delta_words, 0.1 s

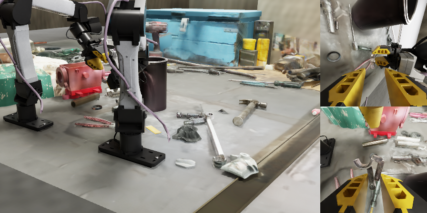R -168 317 1175, -57 61 55, 70 1 72, 22. L -219 246 1227, 60 71 -38, 52 -70 -48, 40. Camera 438, 0 32 95, 100 -1 0

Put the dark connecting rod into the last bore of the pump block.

R up 12 away 4 tipaway 2 close 22 L right 2 down 3 near 8 tipnear 1 cw 1 tipright 1 open 1
